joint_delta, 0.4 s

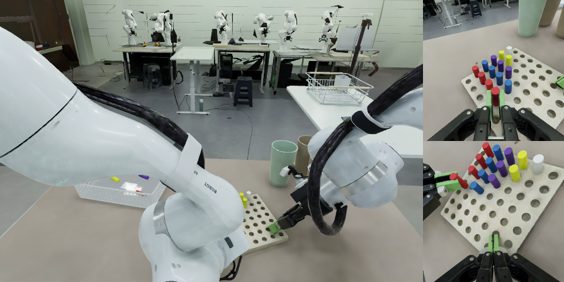R joints 68 -8 -48 -151 62 146 -84, 399 -169 31, 4 65 -76, 79 -49 -38, 0. L joints -34 9 -25 -140 117 132 -141, 399 -32 53, 88 -22 -43, -28 -96 -6, 12. Camera -87 -11 565, 88 4 -48, 5 -100 1

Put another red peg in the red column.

L499515500502543469433488
